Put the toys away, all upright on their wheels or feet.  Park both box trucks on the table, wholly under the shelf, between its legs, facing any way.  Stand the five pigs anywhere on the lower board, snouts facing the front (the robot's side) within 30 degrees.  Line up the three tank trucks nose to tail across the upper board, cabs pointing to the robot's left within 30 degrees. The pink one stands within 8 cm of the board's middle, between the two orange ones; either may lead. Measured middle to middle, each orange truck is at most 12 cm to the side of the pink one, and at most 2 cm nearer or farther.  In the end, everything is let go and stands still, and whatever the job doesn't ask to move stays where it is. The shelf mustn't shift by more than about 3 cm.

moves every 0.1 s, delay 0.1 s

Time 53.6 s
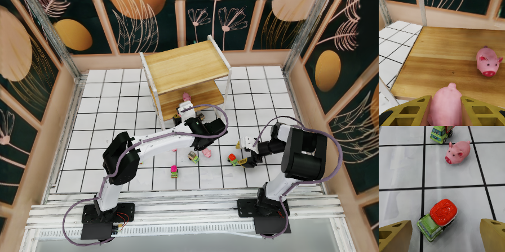C559 R551727347420560505504497600061 L491691378461535586591499541023

R495494492496500504500
R495494493496500504500
R496495494497500503500
R496496497498500503500
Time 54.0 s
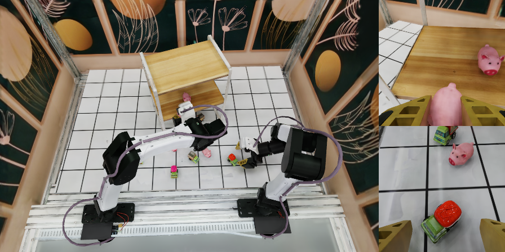C559 R550727346419559504503498600061 L490692378461535585591500541023

R497497499
R498498500
hold
hold
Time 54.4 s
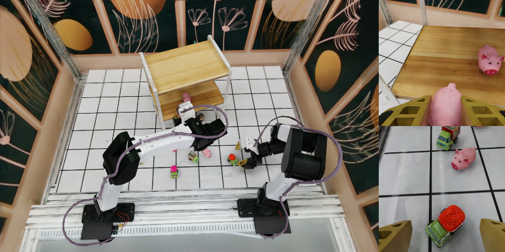C559 R549726345418557503503500600061 L490692378461535585591500541023

hold
hold
R494509501 L495501510501503499500
R488518501 L489504520501506500500
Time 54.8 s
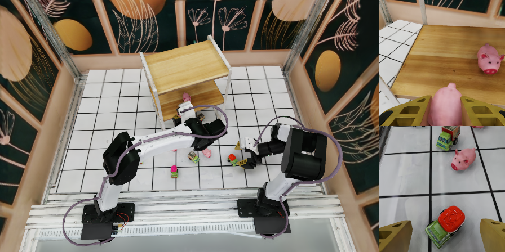C559 R549726345418557503503500600061 L491693378462535585591500541023

R486525501 L485502531501508499500
R488530501 L488493542503507496500
R494527504501503499500 L495487544504506495500
R497523506502503499500 L496491543503505496500
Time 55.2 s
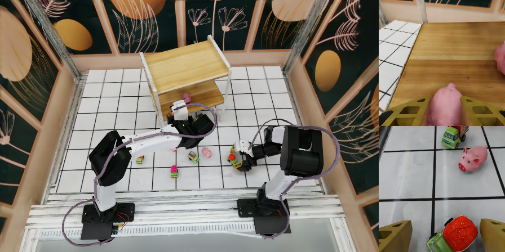C559 R545731343418557499500501600061 L484697383464536586593503537023

R500515506502503499500 L498495537502505498500
R500510504502503499500 L499496533502505498500
R500506502 L500498528502504498500
R500505500 L501501525501503498500
